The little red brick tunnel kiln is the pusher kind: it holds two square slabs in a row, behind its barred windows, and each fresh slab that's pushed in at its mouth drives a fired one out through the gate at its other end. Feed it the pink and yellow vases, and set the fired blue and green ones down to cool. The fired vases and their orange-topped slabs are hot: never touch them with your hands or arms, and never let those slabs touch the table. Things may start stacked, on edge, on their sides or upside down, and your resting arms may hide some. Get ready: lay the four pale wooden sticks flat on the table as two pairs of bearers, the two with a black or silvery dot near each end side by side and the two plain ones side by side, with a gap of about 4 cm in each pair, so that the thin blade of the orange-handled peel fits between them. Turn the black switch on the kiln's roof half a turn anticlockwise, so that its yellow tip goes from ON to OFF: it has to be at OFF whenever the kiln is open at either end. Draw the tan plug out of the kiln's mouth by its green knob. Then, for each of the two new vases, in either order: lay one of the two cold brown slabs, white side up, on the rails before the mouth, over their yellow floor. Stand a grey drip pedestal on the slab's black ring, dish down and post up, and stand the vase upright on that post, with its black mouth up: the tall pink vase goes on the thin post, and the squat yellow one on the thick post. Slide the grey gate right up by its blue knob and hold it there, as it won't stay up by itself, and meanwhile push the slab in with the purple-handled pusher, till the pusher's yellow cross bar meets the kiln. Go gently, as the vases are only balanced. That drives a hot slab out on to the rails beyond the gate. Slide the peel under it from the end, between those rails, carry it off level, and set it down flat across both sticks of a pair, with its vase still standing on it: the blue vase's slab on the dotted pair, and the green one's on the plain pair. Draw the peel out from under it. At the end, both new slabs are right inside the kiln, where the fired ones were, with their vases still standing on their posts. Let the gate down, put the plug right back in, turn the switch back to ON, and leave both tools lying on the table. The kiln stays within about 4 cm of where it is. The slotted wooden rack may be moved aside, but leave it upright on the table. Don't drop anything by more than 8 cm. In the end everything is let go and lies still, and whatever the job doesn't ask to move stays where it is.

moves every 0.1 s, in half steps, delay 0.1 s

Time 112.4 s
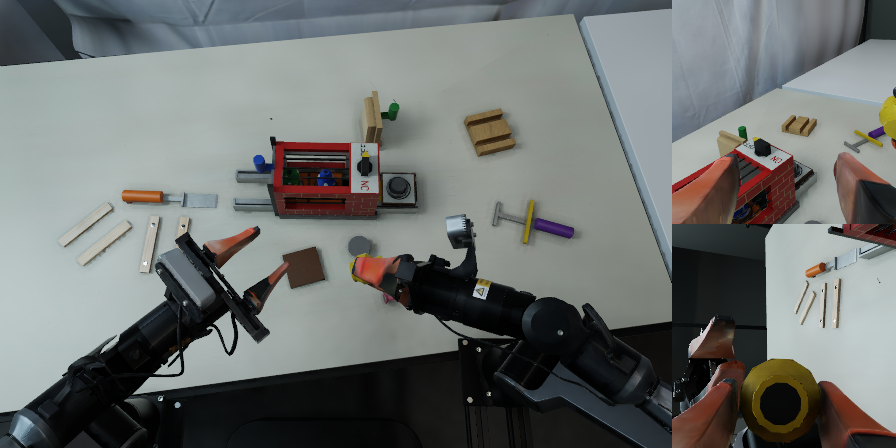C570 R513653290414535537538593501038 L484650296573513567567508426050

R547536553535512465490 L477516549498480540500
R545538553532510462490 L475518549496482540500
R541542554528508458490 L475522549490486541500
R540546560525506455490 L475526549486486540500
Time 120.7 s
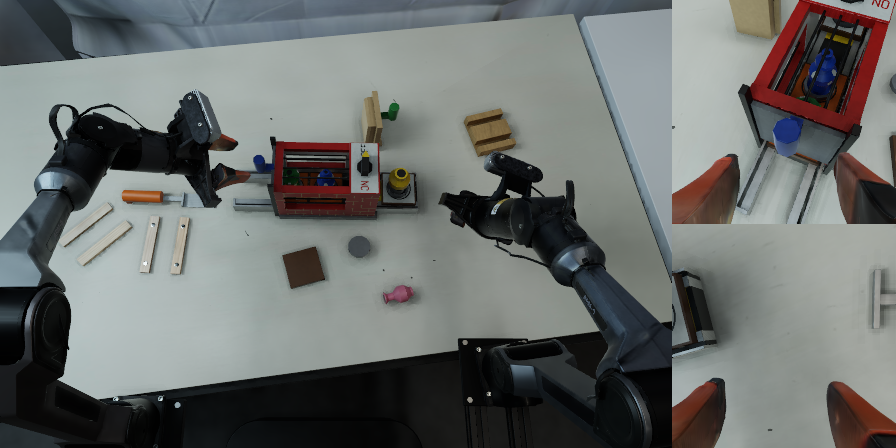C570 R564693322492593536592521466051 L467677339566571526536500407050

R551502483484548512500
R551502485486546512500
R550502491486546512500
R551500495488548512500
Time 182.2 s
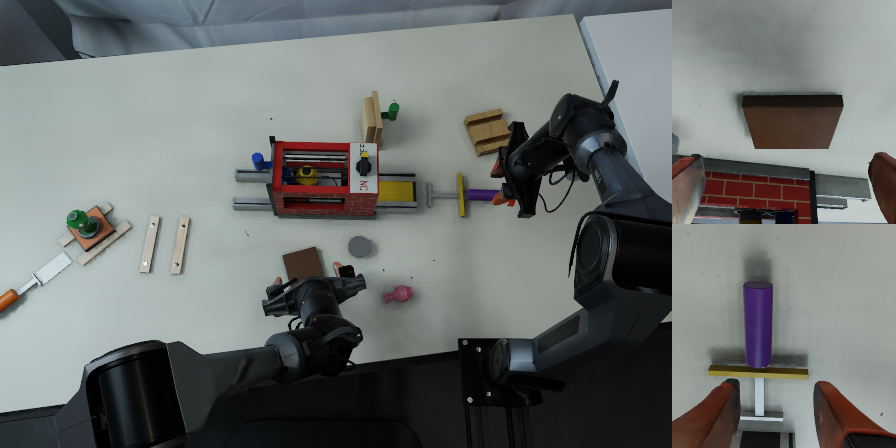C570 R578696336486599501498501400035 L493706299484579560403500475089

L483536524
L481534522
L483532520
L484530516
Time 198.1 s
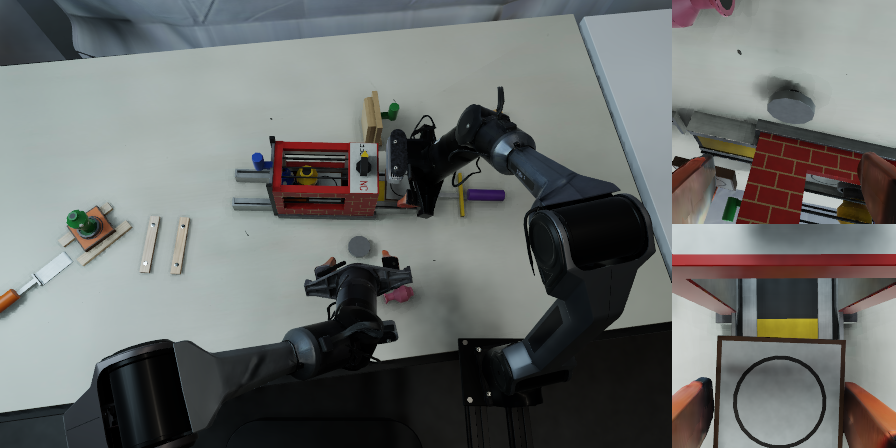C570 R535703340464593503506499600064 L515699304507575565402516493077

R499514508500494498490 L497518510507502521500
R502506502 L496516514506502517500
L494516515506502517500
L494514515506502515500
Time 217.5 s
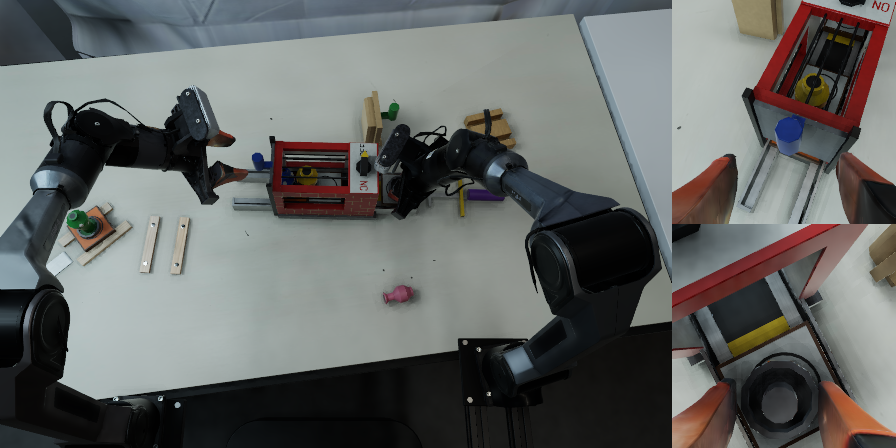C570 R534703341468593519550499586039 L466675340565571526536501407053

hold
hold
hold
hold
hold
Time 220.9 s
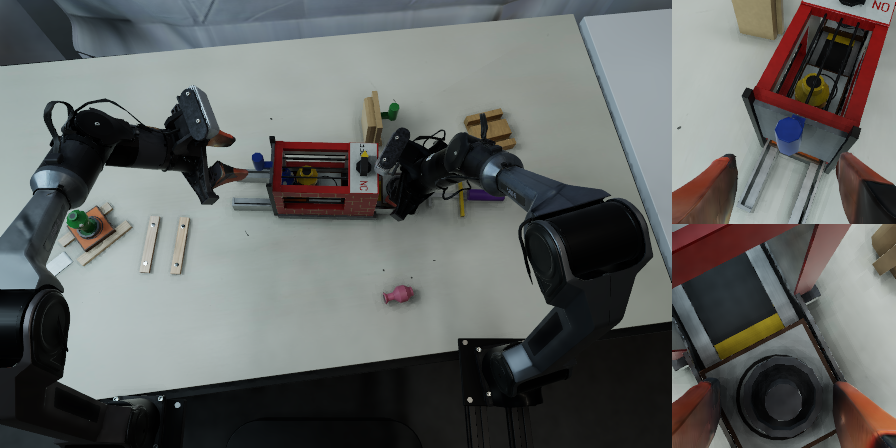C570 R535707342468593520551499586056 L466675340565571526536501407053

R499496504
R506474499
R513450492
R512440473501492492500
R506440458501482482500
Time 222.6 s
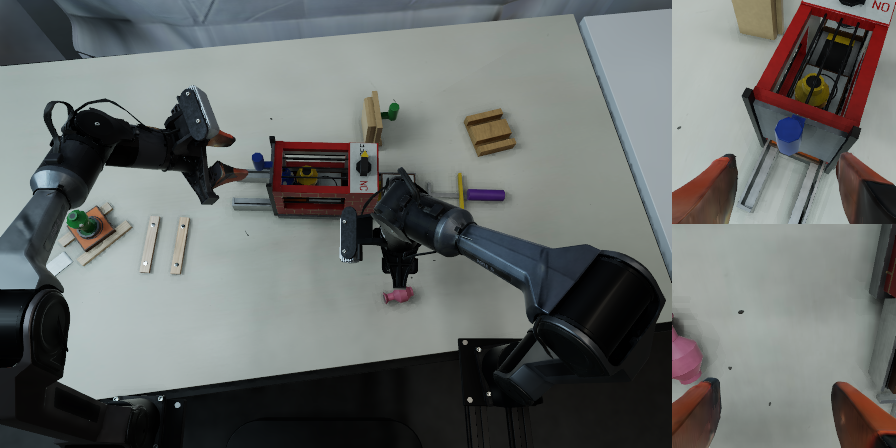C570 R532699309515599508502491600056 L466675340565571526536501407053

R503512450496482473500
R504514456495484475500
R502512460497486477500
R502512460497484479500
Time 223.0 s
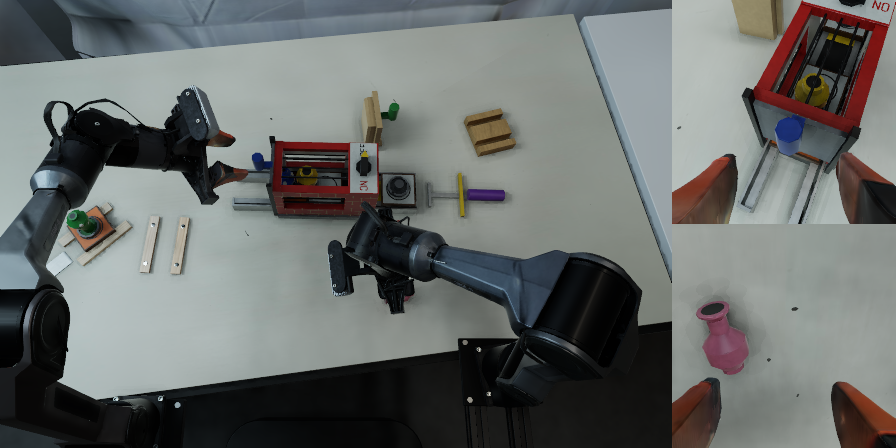C570 R531701301528596508489494599056 L466675340565571526536501407053

R500508470498488484500
R499508476498490486500
R501508480500492488500
R499506482499492490500
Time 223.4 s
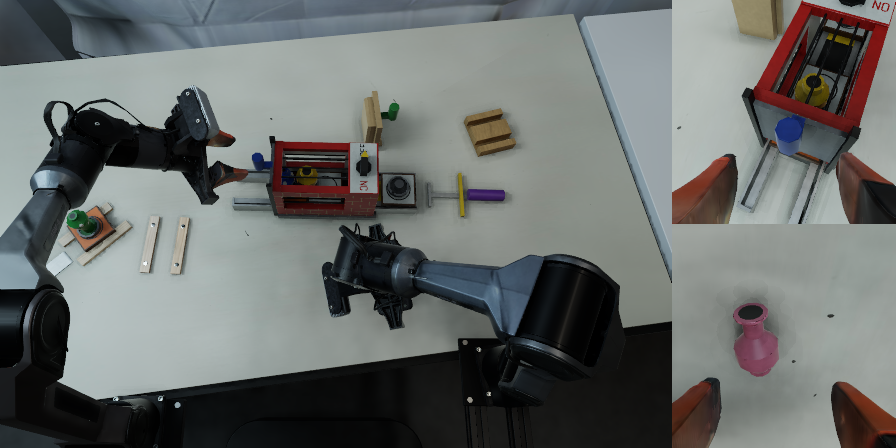C570 R531702295536593509482497598056 L466675340565571526536501407053

R498506484499492490500
R498506484499492490500
R498506484499492490500
R498502488501494492500
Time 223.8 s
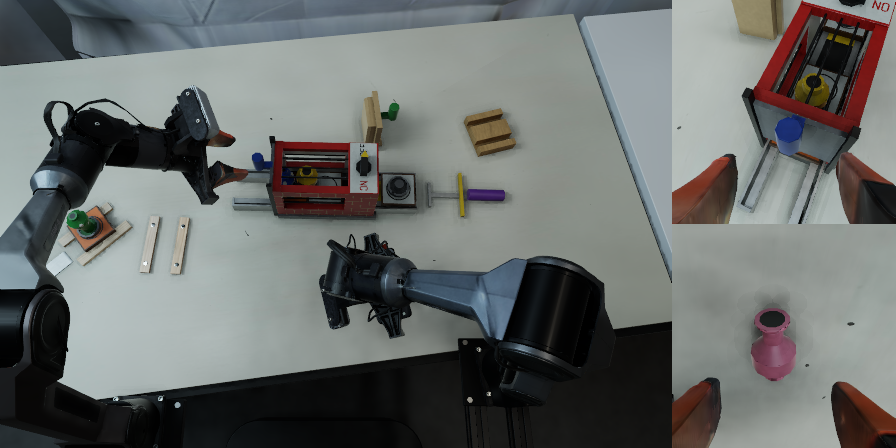C570 R531704293540591510477499597056 L466675340565571526536501407053

R497500494
hold
hold
hold
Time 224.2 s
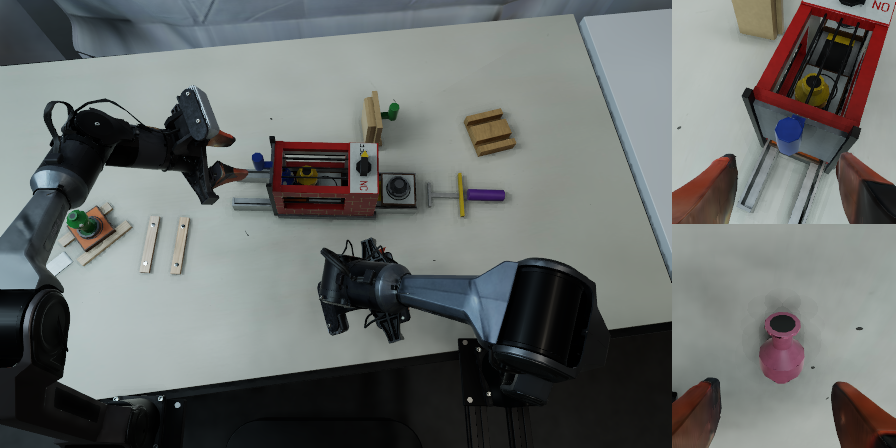C570 R531704291542590511476499597056 L466675340565571526536501407053

hold
hold
hold
hold
hold
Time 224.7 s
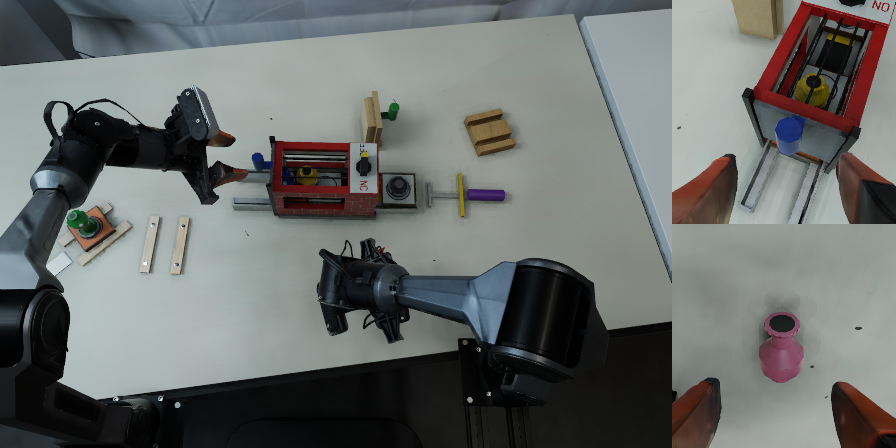C570 R531704291543590512475499597056 L466675340565571526536501407053

R508518503500500502500
R513534506501500504500
R515536506
R517536506
R515532506
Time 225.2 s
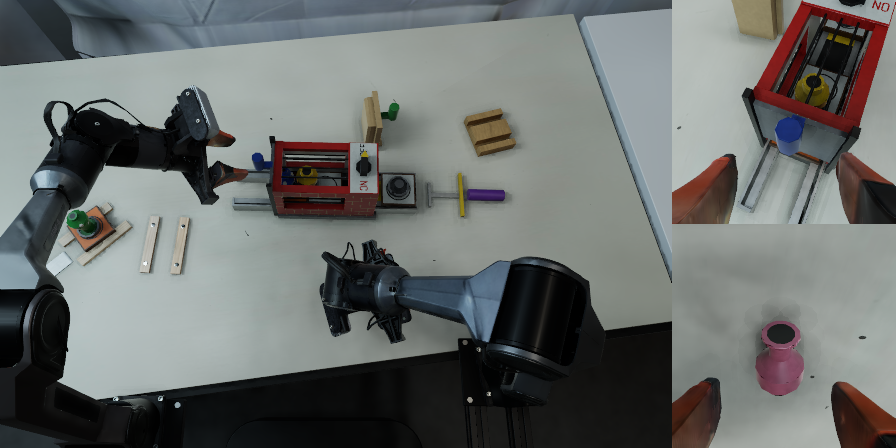C570 R532707292541590513475498597056 L466675340565571526536501407053

R516530504
R514526504502500502500
R514524502
R514522502
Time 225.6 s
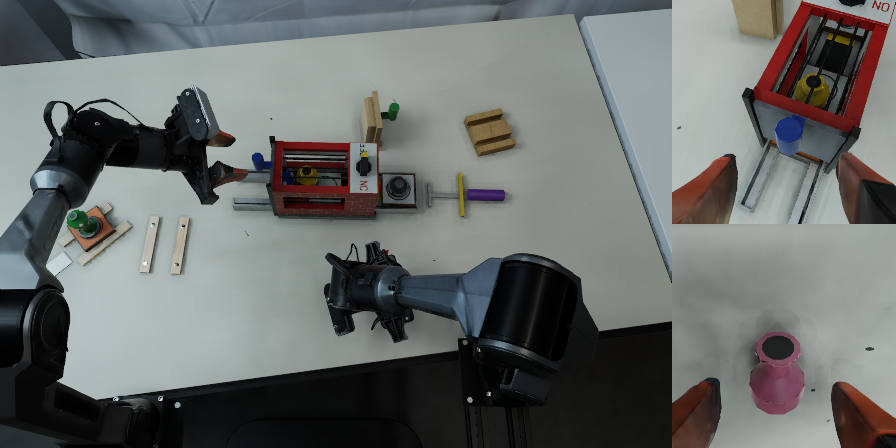C570 R533711293541590513474497597056 L466675340565571526536501407053

R514522502
R514522502
R512518502
R510512501
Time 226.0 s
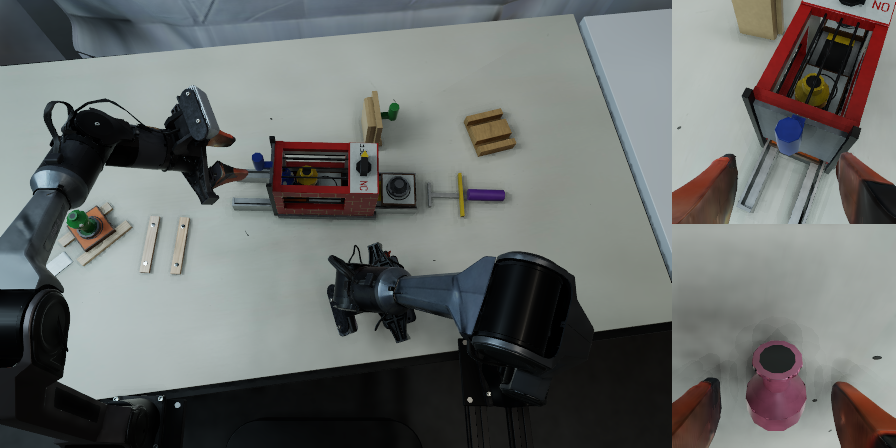C570 R534714293541590514474497597056 L466675340565571526536501407053

R508508501
R508506499
R508506499
R506506499
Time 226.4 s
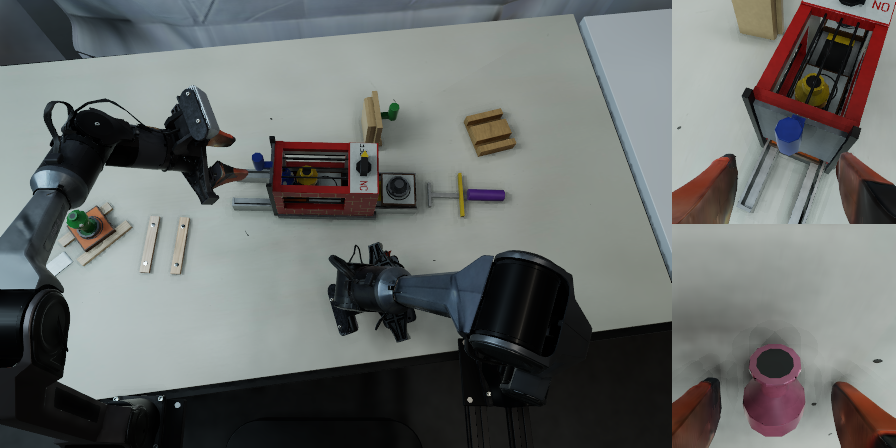C570 R535714293540590514474497597056 L466675340565571526536501407053

R506504499
R502502498
hold
hold
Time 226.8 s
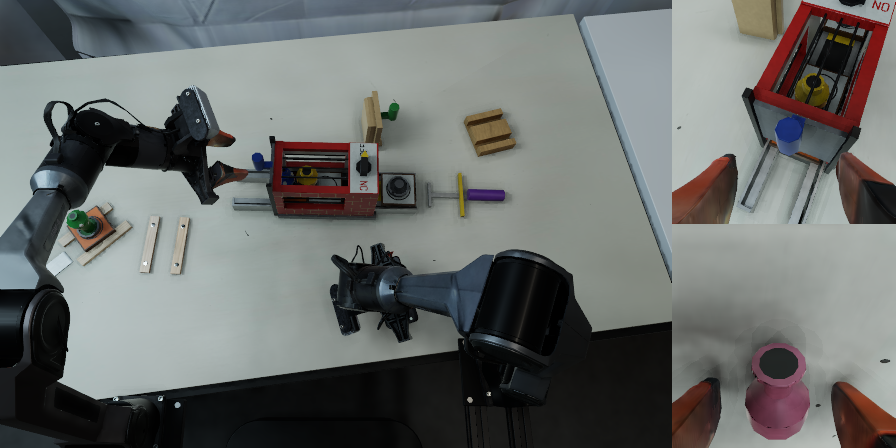C570 R536715293540590514474497597056 L466675340565571526536501407053

hold
R500500500498500500463
R500500500500500500463
R500500500500500500477
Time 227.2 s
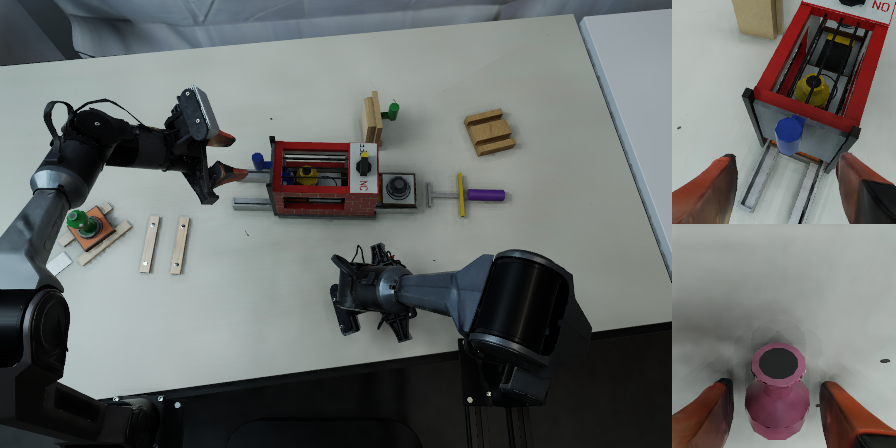C570 R536715293540590513475497597036 L466675340565571526536501407053

R500500500500500500490
R500500500498500500490
R500500500498500500490
R500470500500502502490
R500440500499504506490
R499438508503514519490
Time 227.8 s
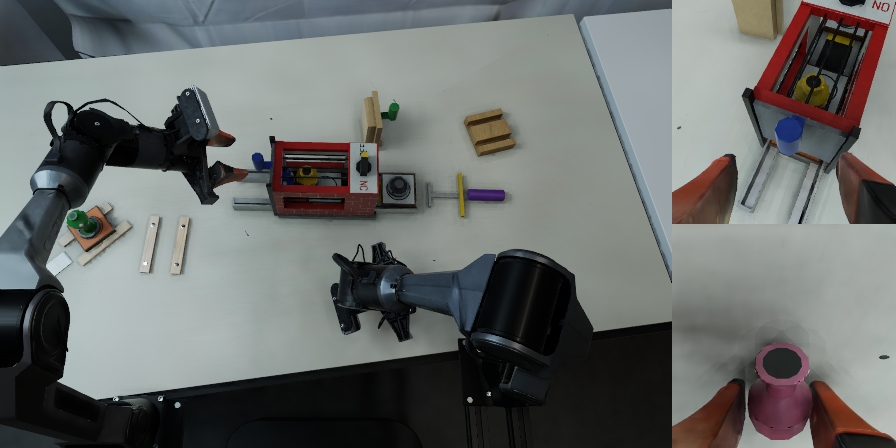C570 R536714293540591513475497597030 L466675340565571526536501407053

R494452515506522529490
R491470521507528537490
R495478523509530540490
R492482525510532542490
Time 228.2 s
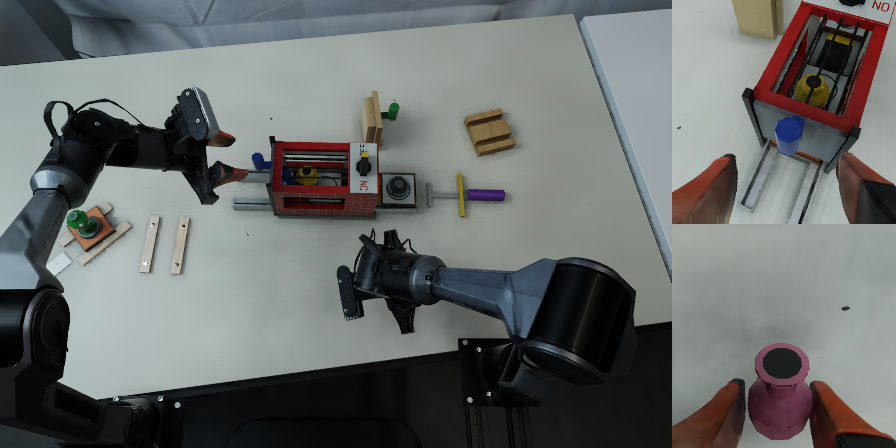C570 R536707296528595511488492599030 L466675340565571526536501407053

R492482525513532540490
R490482527513532540490
R490482529515532540490
R490480531515532540490
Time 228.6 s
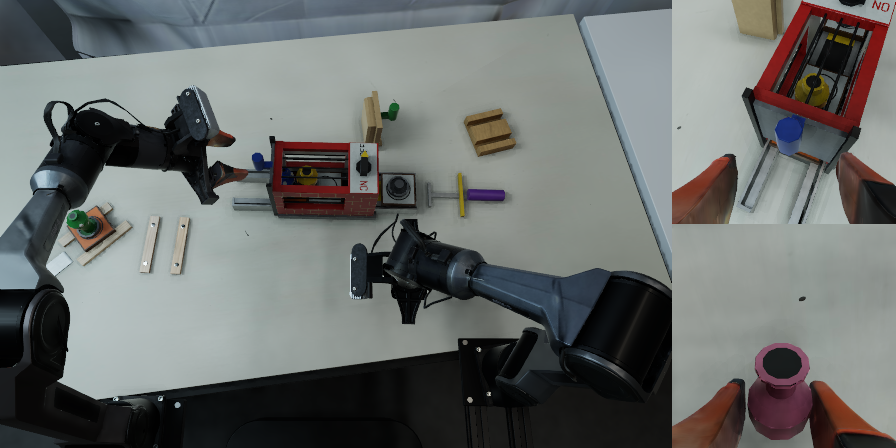C570 R536705300511598513507486599030 L466675340565571526536501407053

R487480533516534543490
R487478535516534541490
R489478537518534541490
R488476539518534541490
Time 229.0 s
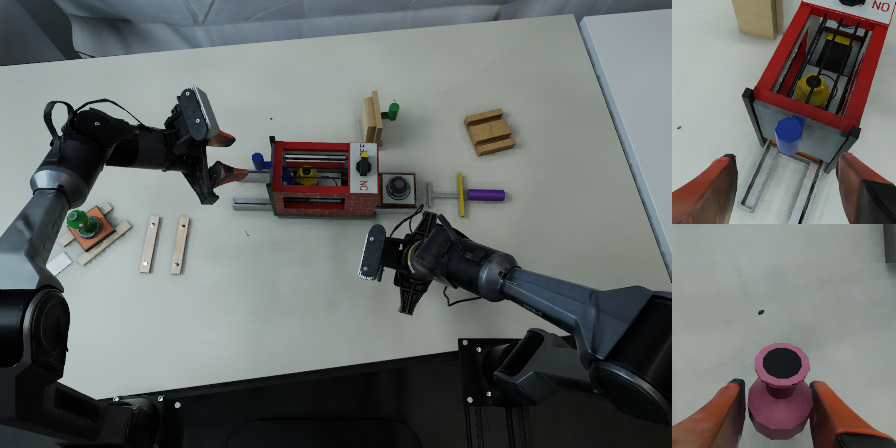C570 R536703304495598520529482594030 L466675340565571526536501407053

R490476539520534541490
R490474541521534539490
R490472543521534539490
R489472547523534540490
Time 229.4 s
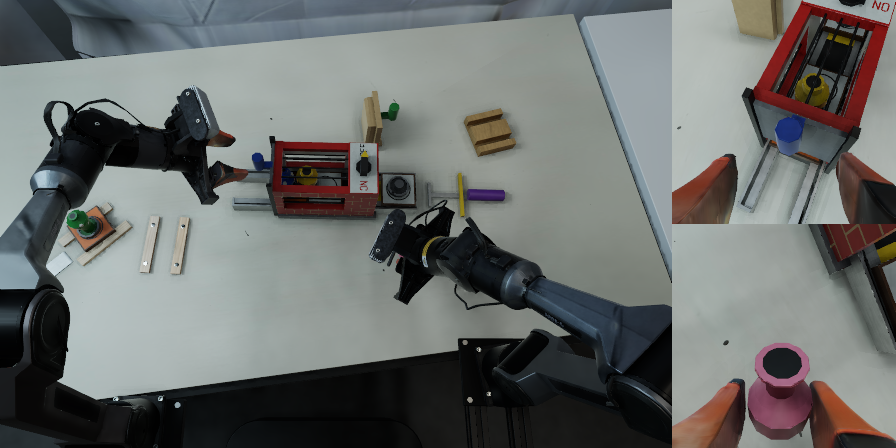C570 R536701309481593532549481585030 L466675340565571526536501407053

R489470549523534540490
R491470551523534540490
R492470553523534540490
R492470557525534538490
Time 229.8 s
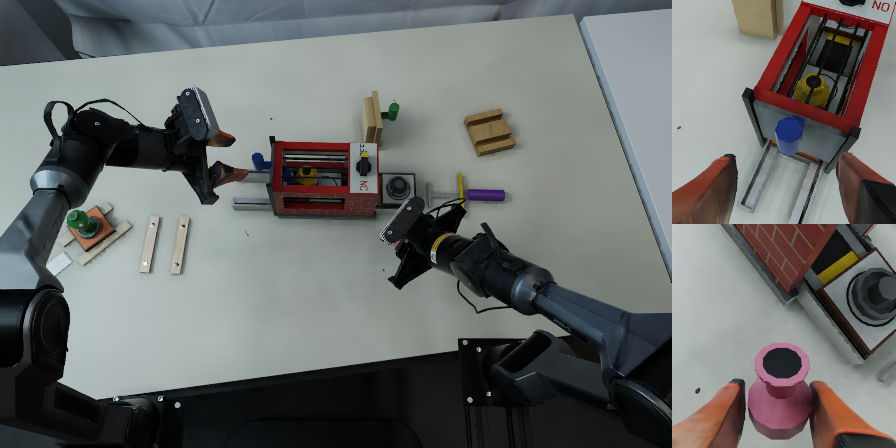C570 R535699316471585545567484572030 L466675340565571526536501407053

R494470560527534538490
R495472562528536534490
R499474564528536532490
R498476568528534530490
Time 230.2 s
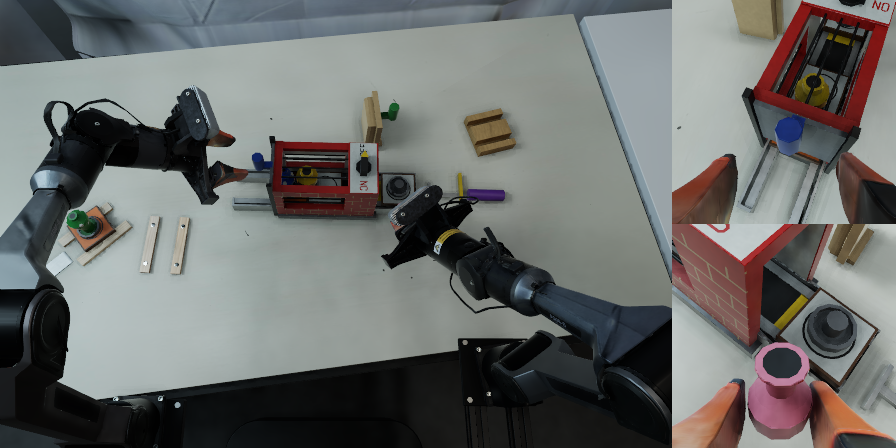C570 R535696324467572561583492555030 L466675340565571526536501407053

R494476570530532529490
R495476566531530527490
R498476560529528522490
R499478550526524518490
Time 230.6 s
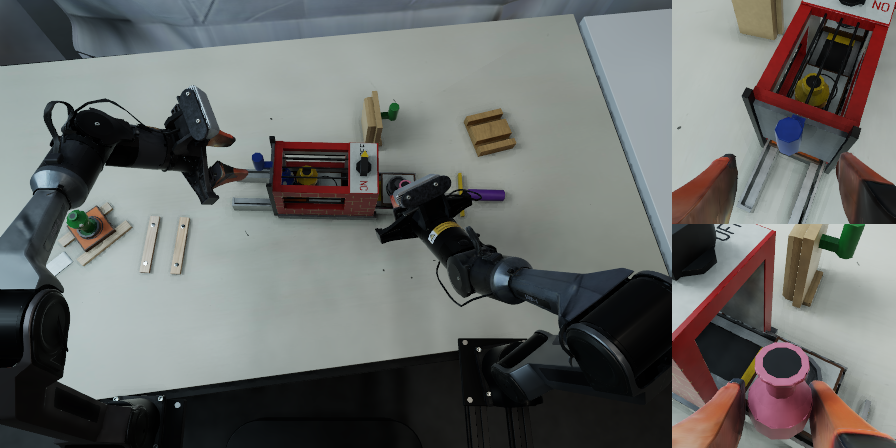C570 R535695335470558576592496539030 L466675340565571526536501407053

R497482536518516513490
R494488529517512510490
R492492527515508508490
R490492527515506508490
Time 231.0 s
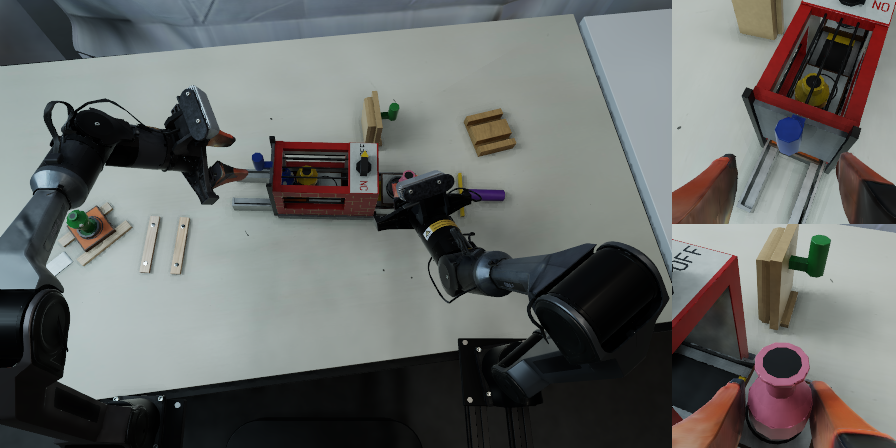C570 R536695339475551583595498530030 L466675340565571526536501407053

R490492527515506508490
R488492525513506508490
R488492525513506508490
R489490523513506508490
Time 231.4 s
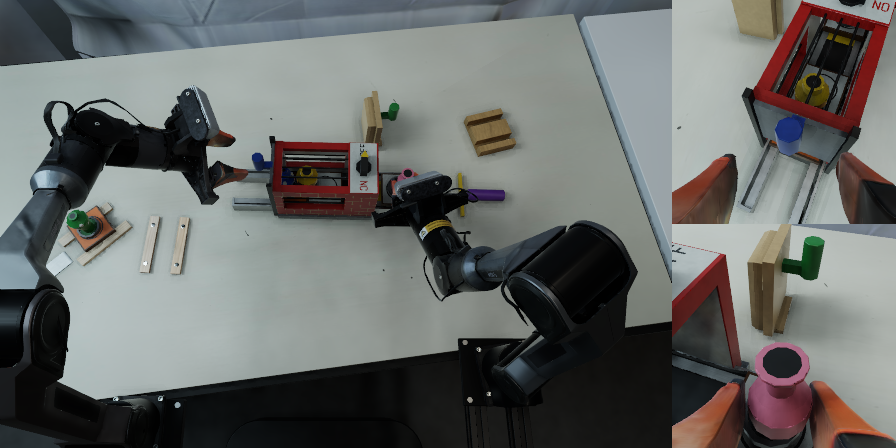C570 R536697341477547585596498527030 L466675340565571526536501407053

R489486519511504506490
R490482515509502505490
R490482511507500505490
R490482511507500505490
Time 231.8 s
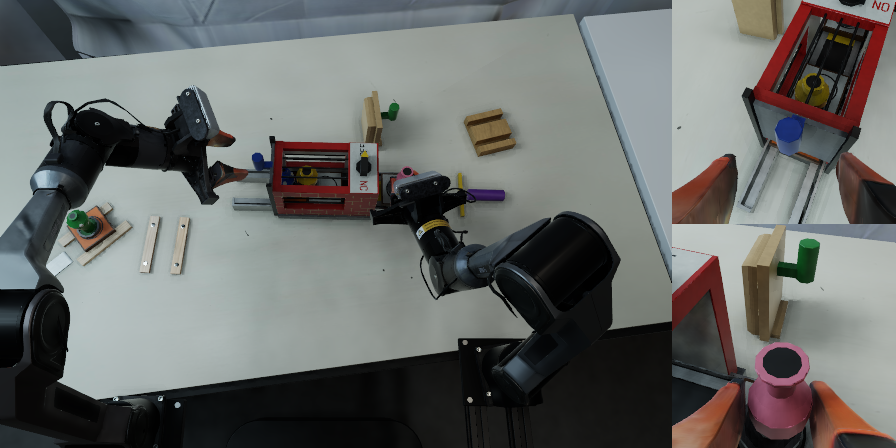C570 R536698343479545587597499525030 L466675340565571526536501407053

R490482511507500505490
R493486509506500503490
R495492505
R498496502
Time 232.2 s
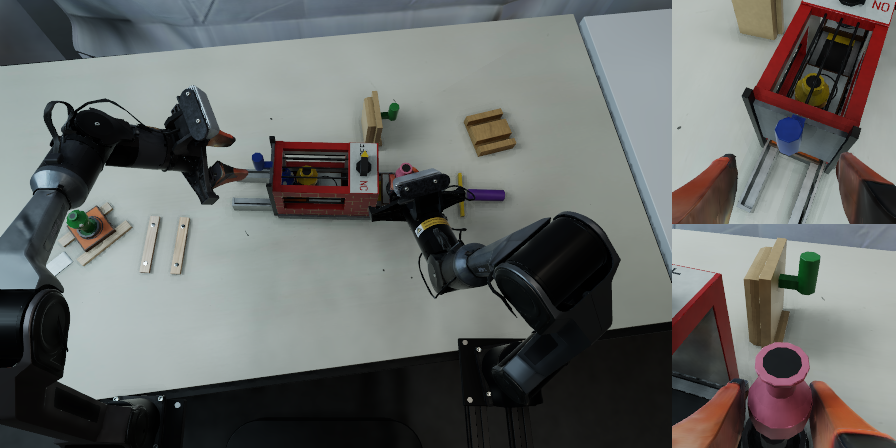C570 R535696344478543588597500524030 L466675340565571526536501407053

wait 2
R498504500
R496510499500500502490
R496510499
R498514500
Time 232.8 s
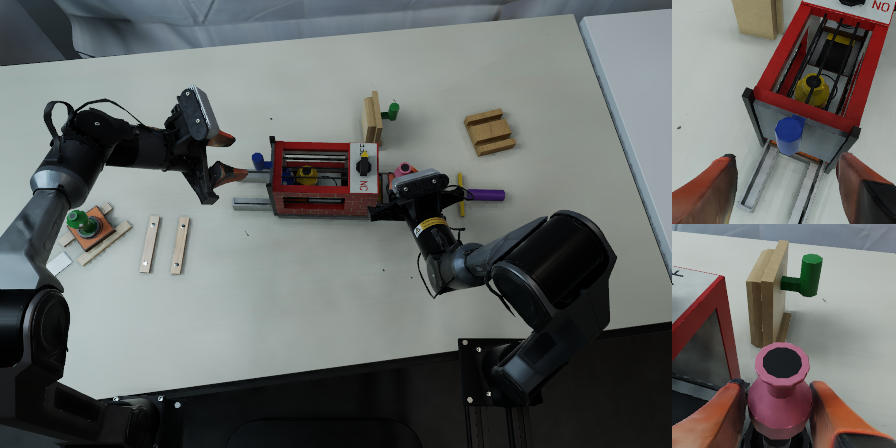C570 R535697344478542588597500524030 L466675340565571526536501407053

R498514498
R500516498
R500514498
R500510498
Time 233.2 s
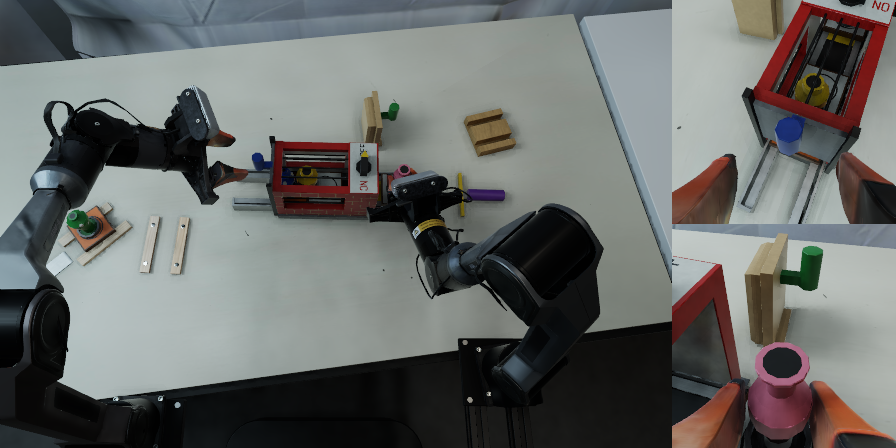C570 R535699344478542588597501524030 L466675340565571526536501407053

R498508498
R498506498
R498506498
R498504498
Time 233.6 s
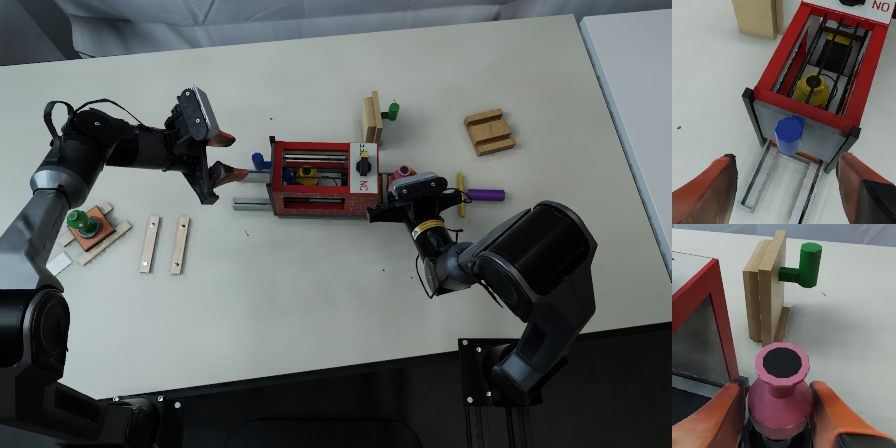C570 R535699344479542588597501523030 L466675340565571526536501407053

R498504498
hold
hold
hold
hold
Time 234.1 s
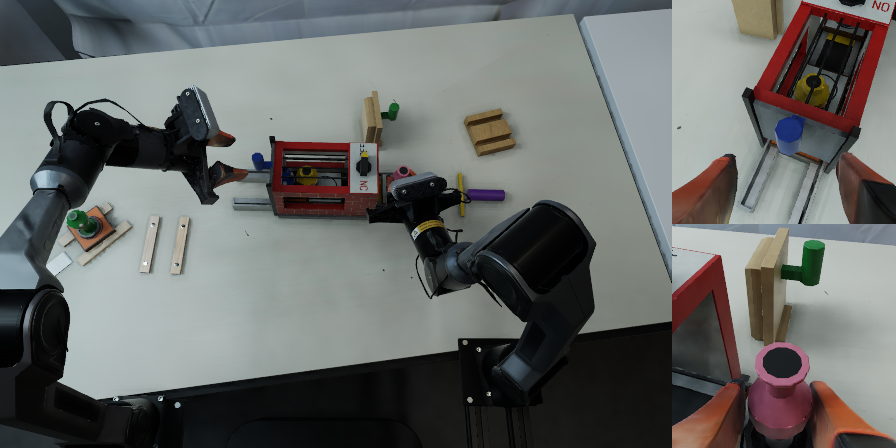C570 R534700344478542588597501524030 L466675340565571526536501407053

hold
R502500498500500500520
R502500498500500500520
R502500498500500500513
hold
